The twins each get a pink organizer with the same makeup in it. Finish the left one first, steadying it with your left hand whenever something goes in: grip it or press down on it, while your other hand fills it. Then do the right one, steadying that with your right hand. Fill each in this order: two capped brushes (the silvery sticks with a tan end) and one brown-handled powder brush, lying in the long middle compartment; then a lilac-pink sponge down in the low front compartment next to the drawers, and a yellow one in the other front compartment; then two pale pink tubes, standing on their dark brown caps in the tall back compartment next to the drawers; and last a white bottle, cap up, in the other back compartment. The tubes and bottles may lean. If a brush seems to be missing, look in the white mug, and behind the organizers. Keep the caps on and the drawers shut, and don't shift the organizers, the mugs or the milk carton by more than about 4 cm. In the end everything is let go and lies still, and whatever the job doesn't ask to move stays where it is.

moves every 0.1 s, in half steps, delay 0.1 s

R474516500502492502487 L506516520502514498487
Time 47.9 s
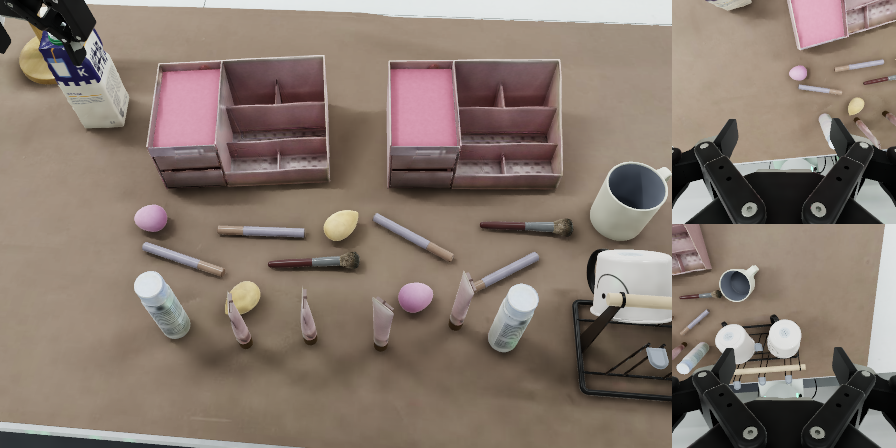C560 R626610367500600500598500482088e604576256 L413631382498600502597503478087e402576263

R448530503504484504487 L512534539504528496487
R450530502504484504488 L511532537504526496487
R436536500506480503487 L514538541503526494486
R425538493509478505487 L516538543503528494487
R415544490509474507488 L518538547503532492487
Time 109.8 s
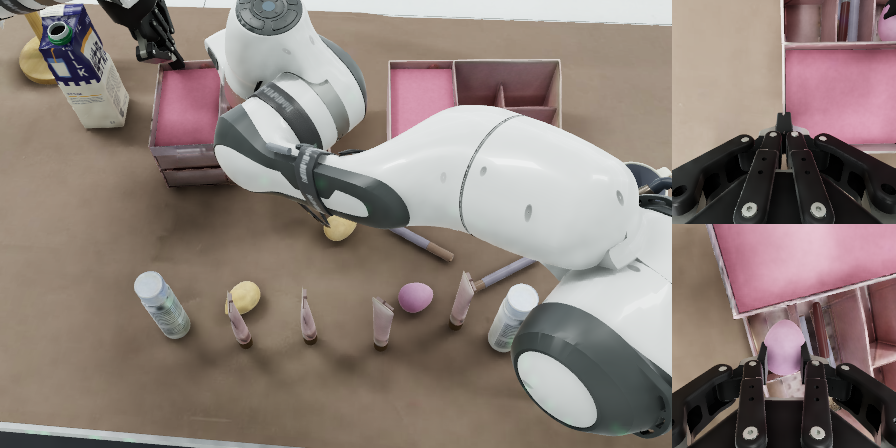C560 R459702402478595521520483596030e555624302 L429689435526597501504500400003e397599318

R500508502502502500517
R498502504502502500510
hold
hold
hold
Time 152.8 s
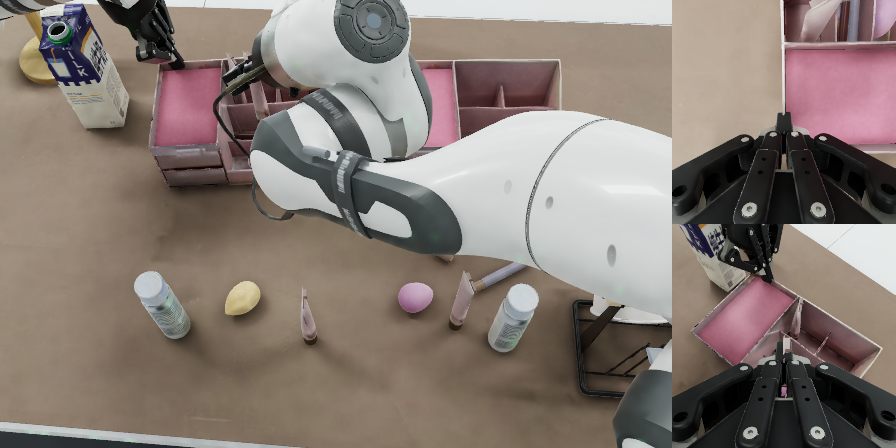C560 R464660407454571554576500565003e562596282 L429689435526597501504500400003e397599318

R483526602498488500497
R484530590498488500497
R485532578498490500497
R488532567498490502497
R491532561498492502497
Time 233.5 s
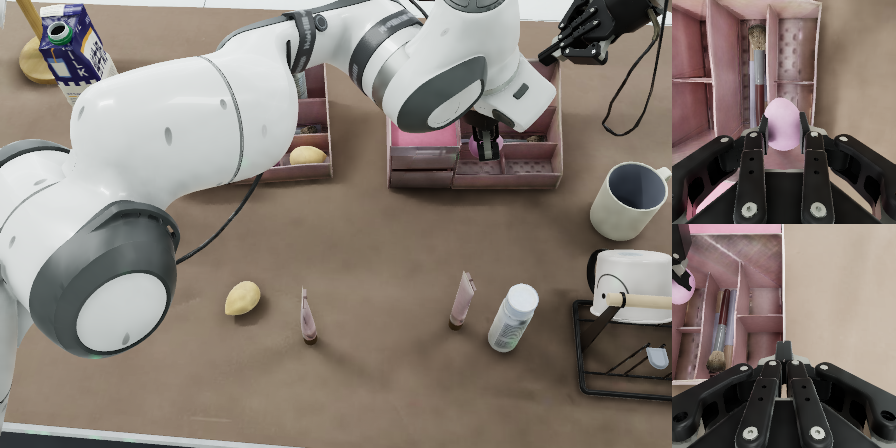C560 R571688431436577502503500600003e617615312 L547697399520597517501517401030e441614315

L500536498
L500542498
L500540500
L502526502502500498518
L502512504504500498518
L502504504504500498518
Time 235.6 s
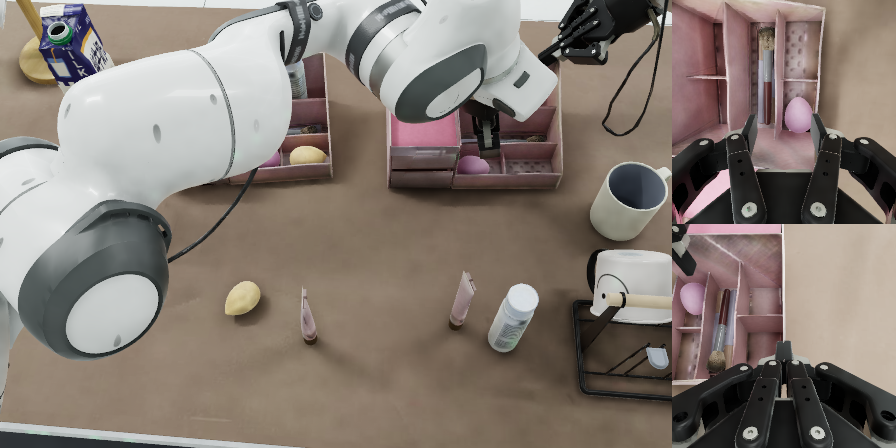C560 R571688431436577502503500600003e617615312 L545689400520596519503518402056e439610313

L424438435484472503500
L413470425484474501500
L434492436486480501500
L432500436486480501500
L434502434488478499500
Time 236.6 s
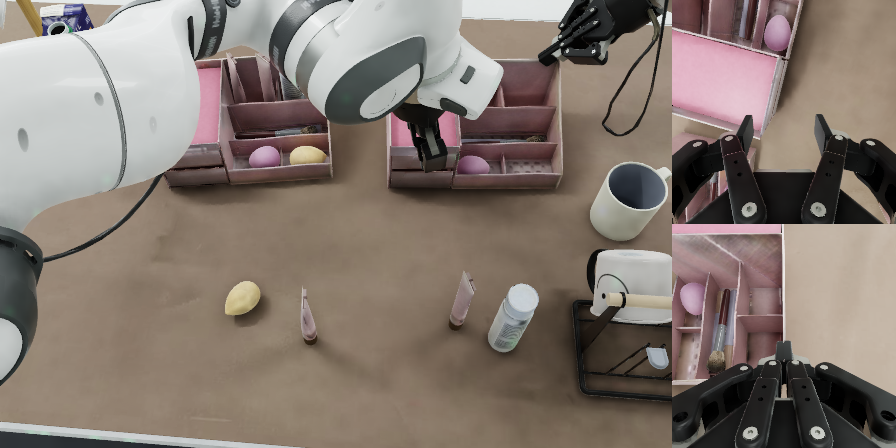C560 R571688431436577502503500600003e617615312 L520680386510598515524512404061e425590299

L447504445492480497500
L443504443492478497500
L440504441491478495500
L432510436490474497500
L447504449492480497500
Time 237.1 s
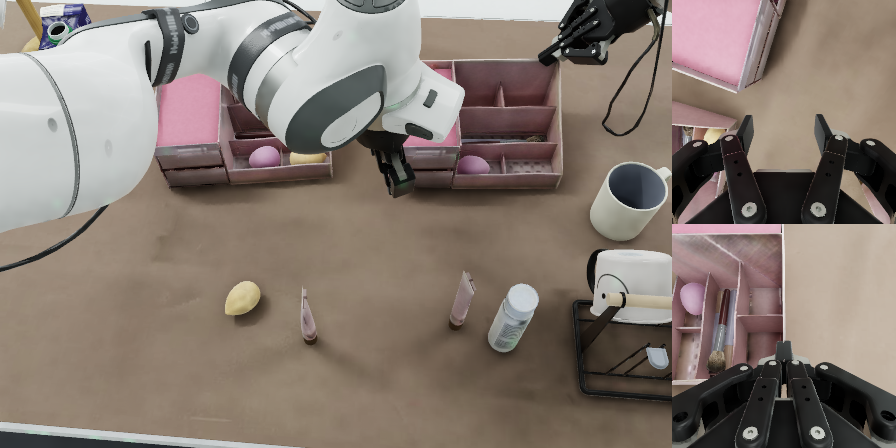C560 R571688431436577502503500600003e617615312 L508684378507599512534509406061e419585291

L445504449494478497500
L443506447493476495500
L435512442492474497500
L450506452494478497500
L448504452494478497500
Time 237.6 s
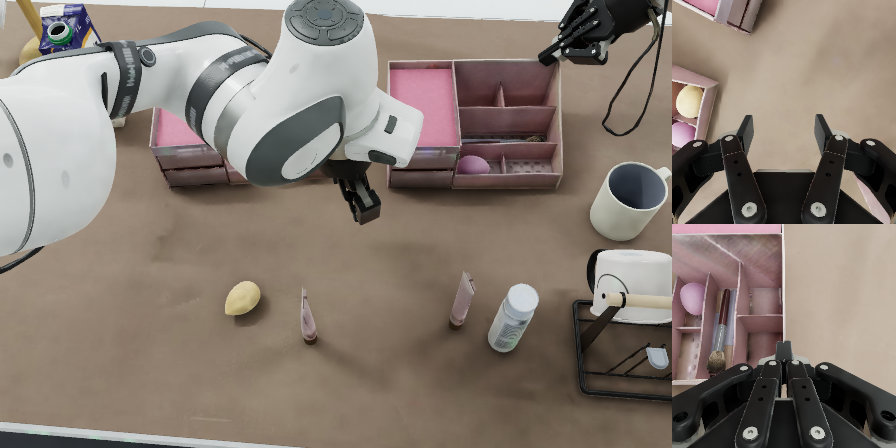C560 R571688431436577502503500600003e617615312 L495688370504599509543507410061e415581283

L445504451493476495500
L437508445494474497500
L452504456496480496500
L448504454496478496500
L445506451493476495500
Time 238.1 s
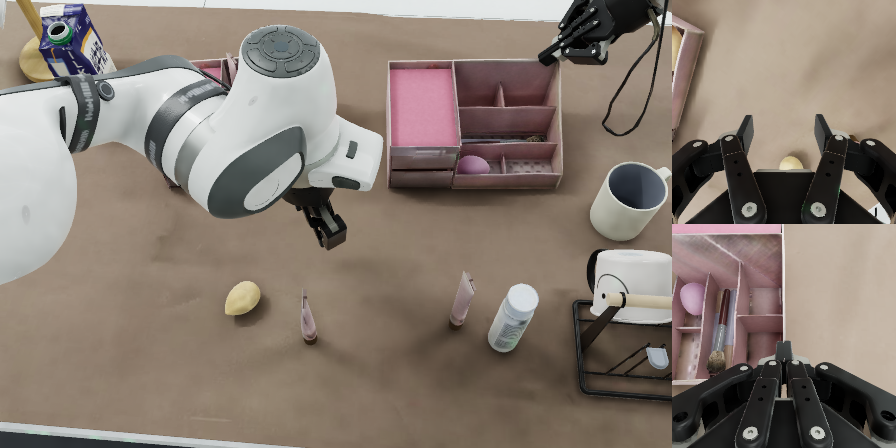C560 R571688431436577502503500600003e617615312 L483692362501600507552505414061e411578275

L437510447493474495500
L454502458495478494500
L452504458496478496500
L452504454496476496500
L450508454496476496500
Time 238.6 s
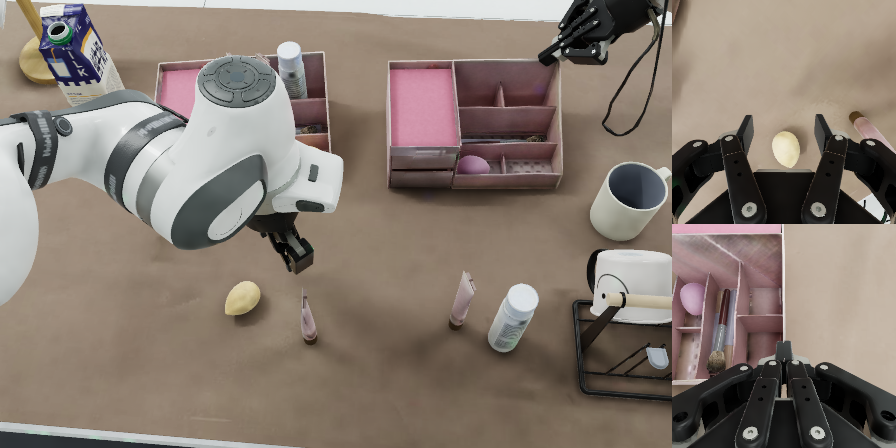C560 R571688431436577502503500600003e617615312 L472696355499600504560504420061e407577268

L456504460495478494500
L465504467495480494500
L473502472497482494500
L482500478497484494500
L488498481497486494500
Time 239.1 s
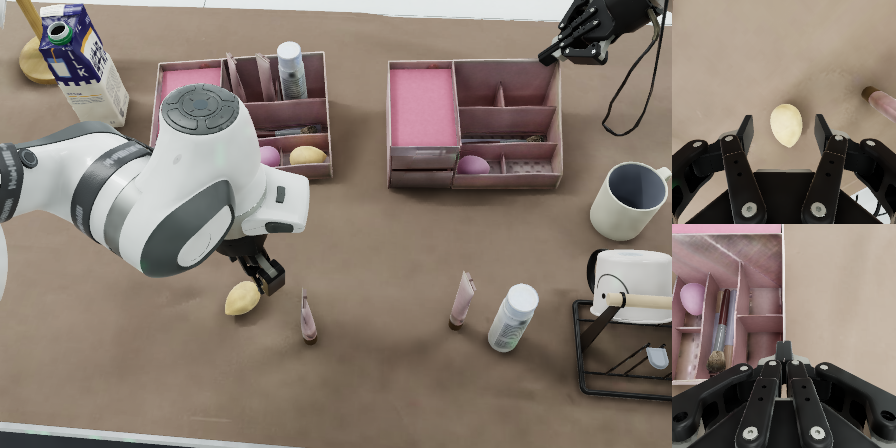C560 R571688431436577502503500600003e617615312 L462701349498600501566503425061e405577262

L495496484497486494500
L497494486499486494500
L499492488499486494500
L499492488499488494500
L499492488499488494500
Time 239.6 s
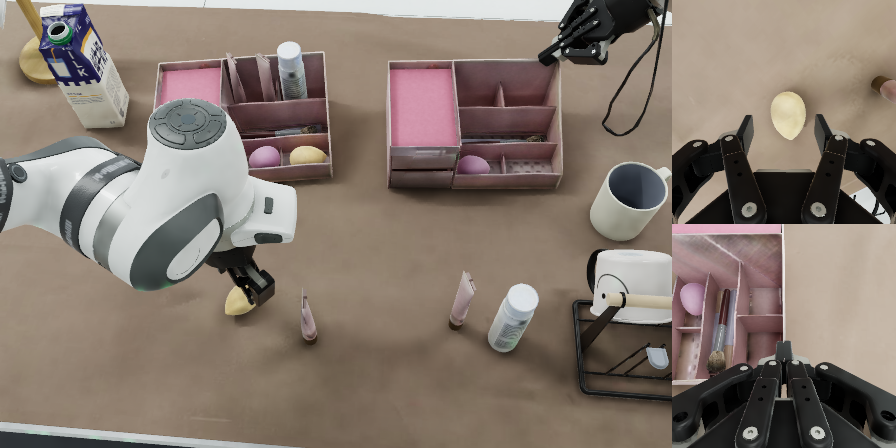C560 R571688431436577502503500600003e617615312 L458703346497600500569502428061e404576261

L501490492499488494500
L506486495499490492500
L510484497499490492500
L512482499499492492500
L514482499499492494500
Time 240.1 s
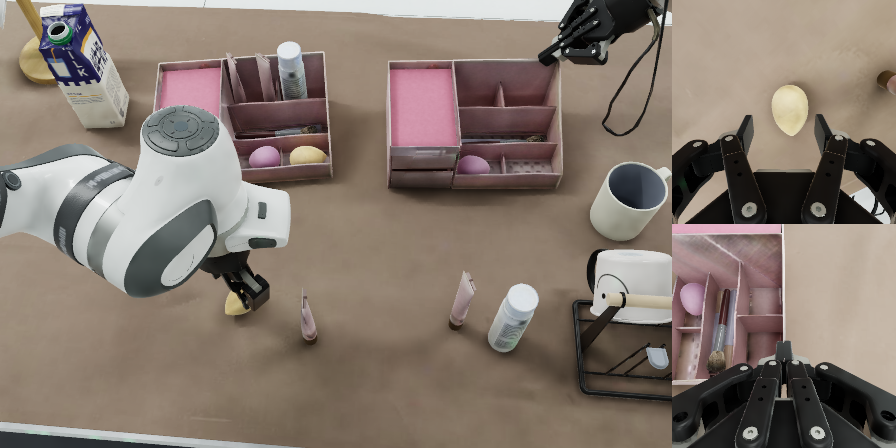C560 R571688431436577502503500600003e617615312 L456704345497600500571502429061e403576259

L514482499499492494500
L512484499499494494500
L508488499
L506492497
L502498498
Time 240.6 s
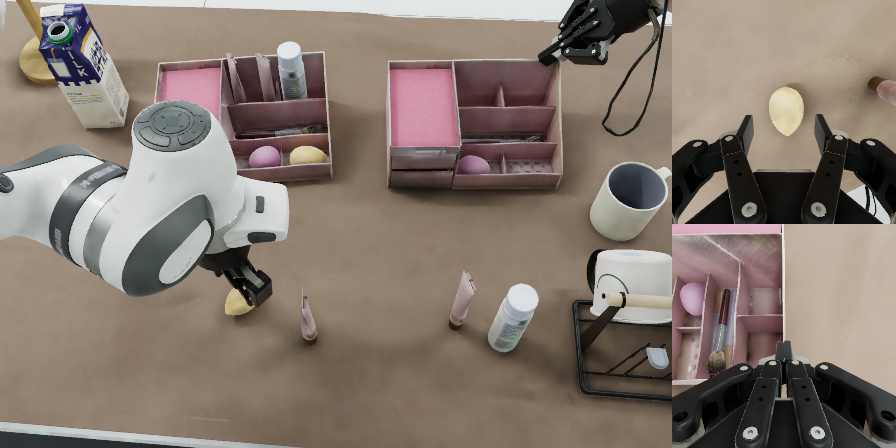C560 R571688431436577502503500600003e617615312 L458702345500600500573500432061e403577258

hold
L500502496
L500502496
hold
hold
hold
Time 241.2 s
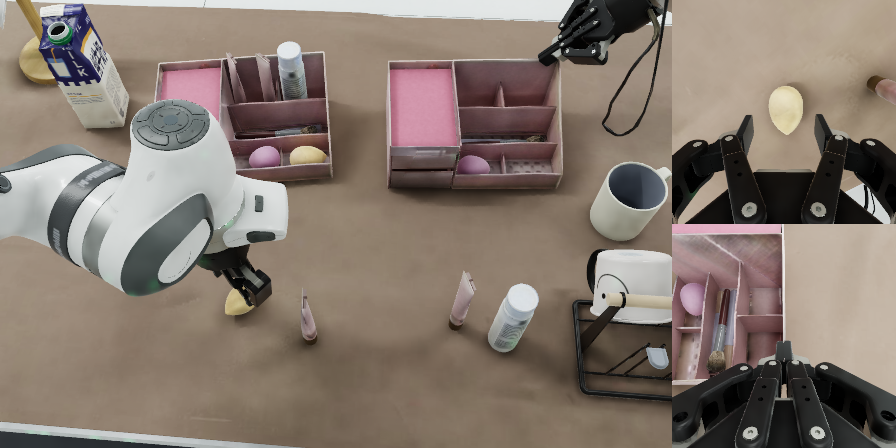C560 R571688431436577502503500600003e617615312 L458702345500600500573500432061e403577258

hold
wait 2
L502526502
L502552502
L502562502
L504566504
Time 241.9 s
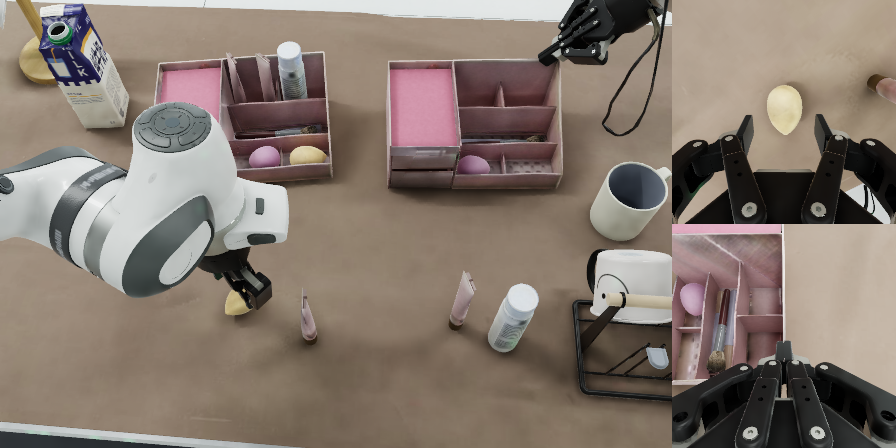C560 R571688431436577502503500600003e617615312 L458704344500600499573499432061e403577259

L505550506
L505534508
L505518508
L503510508
L503508508506502501460
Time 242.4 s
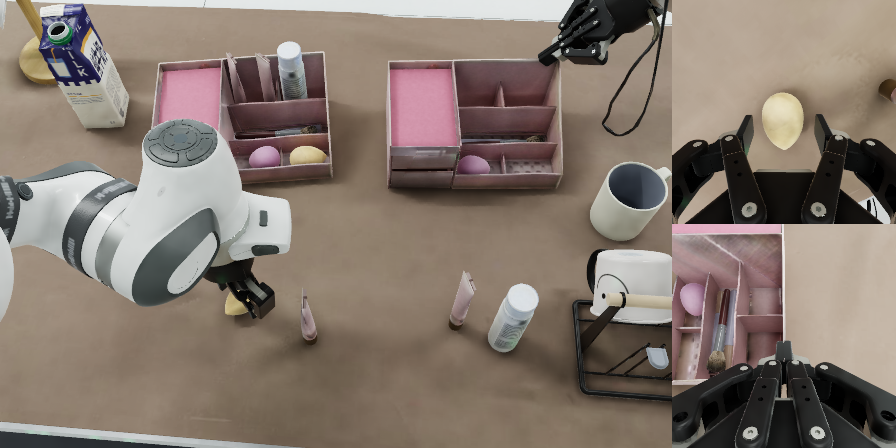C560 R571688431436577502503500600003e617615312 L458710344500600497573498432061e405577264

L503508508506502501460
L501508506504502502460
L498508504502500502460
L496508504502500504472
L496506504502500504472
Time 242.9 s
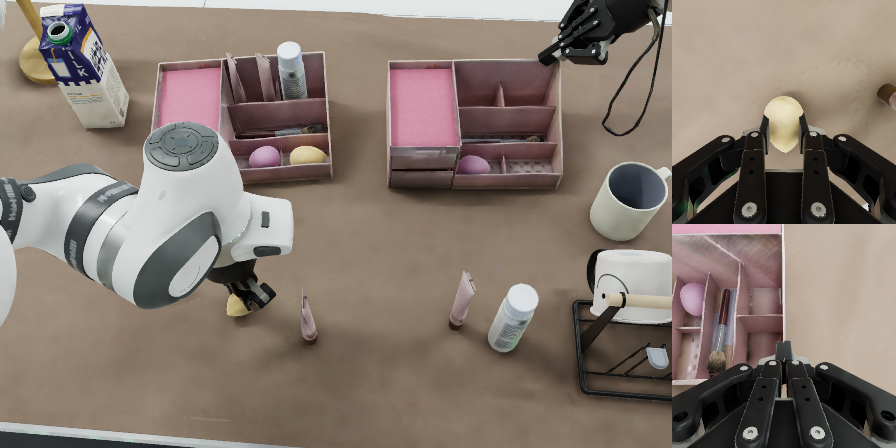C560 R571688431436577502503500600003e617615312 L459711344501600499573499432028e405577264

L496504502500500502472
L496502502
L496500502
L496500502
hold
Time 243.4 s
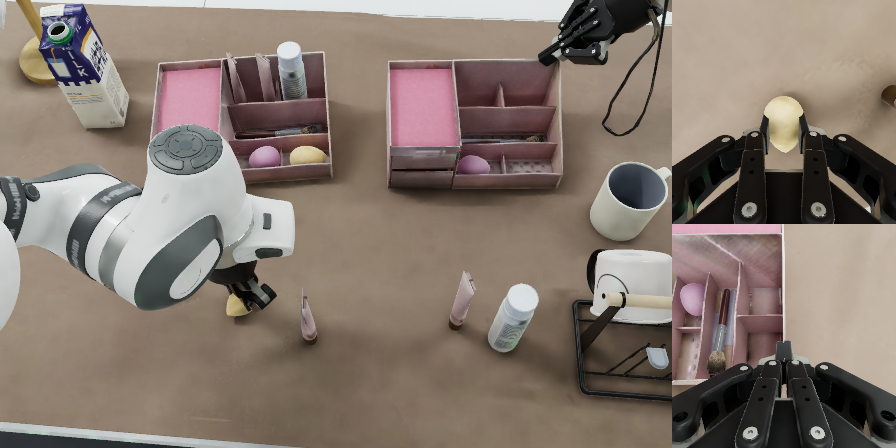C560 R571688431436577502503500600003e617615312 L458711345500600500573500432028e405577265

L500482502500502500490
L502462502500504498490
L525434512504512496490
L546406522505518493490
L567402526505520491490
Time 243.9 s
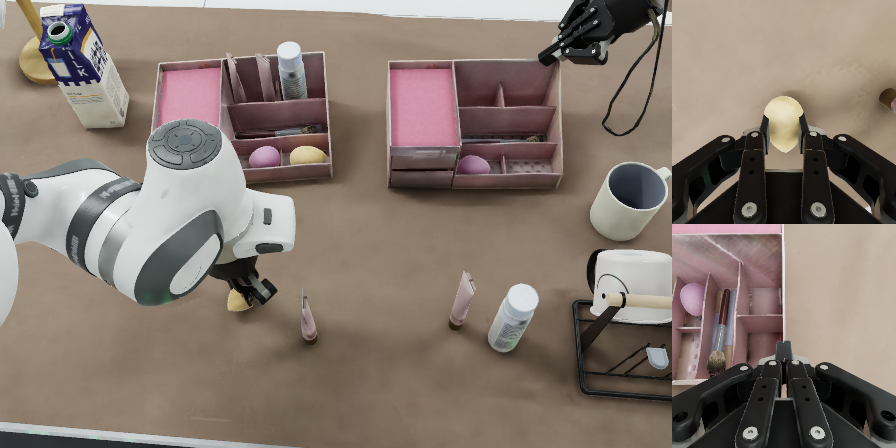C560 R571688431436577502503500600003e617615312 L460709347500600501572501431028e405577264

L579408527505522491490
L584422523503522492490
L565446512501516494490
L568458514499516494490
L574466521499518494490
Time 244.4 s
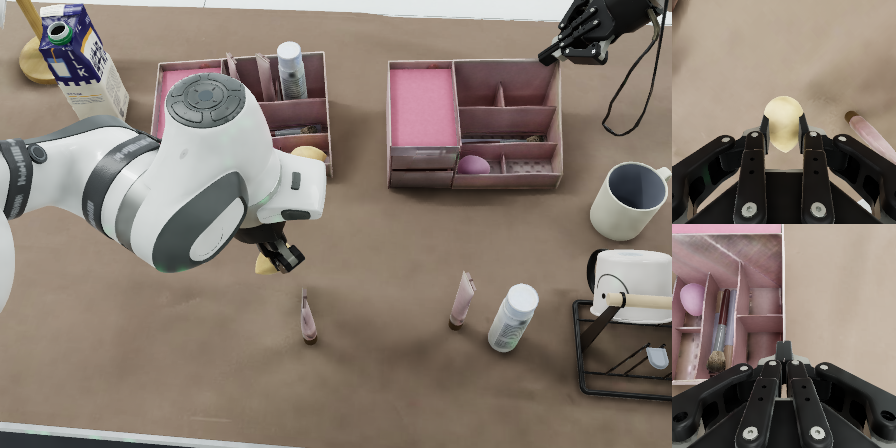C560 R571688431436577502503500600003e617615312 L471695353505600507565502424028e406577263

L587466528499520494490
L570474524497518494490
L575476527498518496490
L577476531500520496490
L589470534502520496490
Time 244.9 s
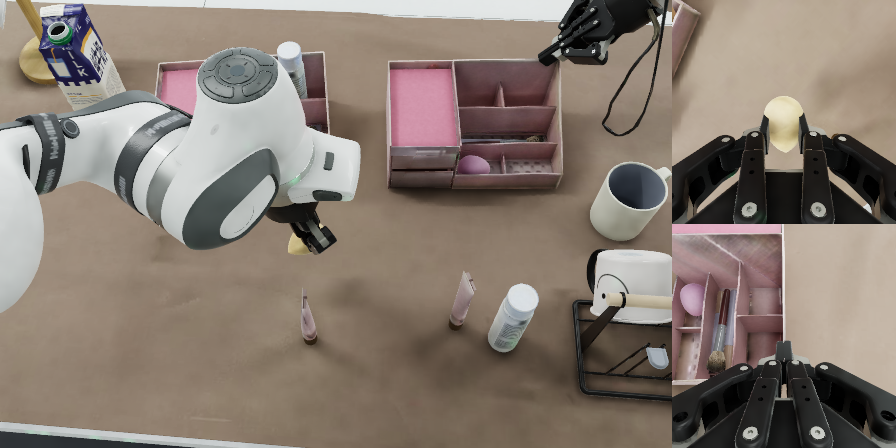C560 R571688431436577502503500600003e617615312 L483691359509599509559502419028e408577269

L573474526500518496490
L577476527502518496490
L579476531502520496490
L588472536504520496490
L573478528502518496490
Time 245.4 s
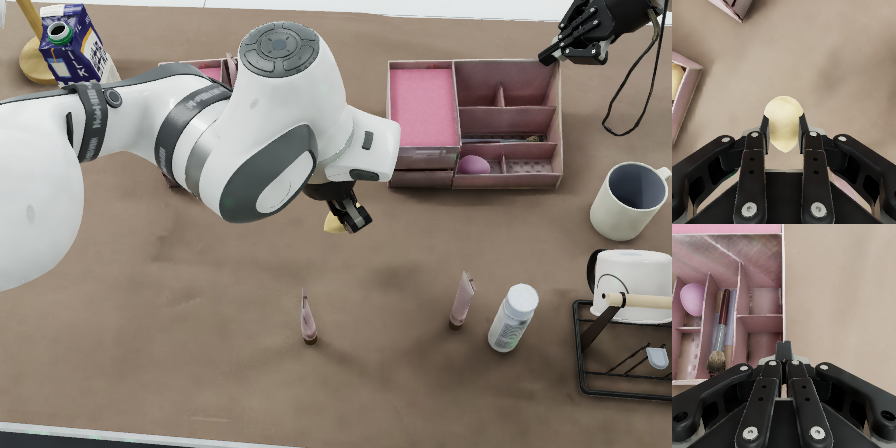C560 R571688431436577502503500600003e617615312 L496687365513598511552503415028e412579276

L577480529502518496490
L581480531502520496490
L592476538503520494490
L575480527502518496490
L579482531502518496490
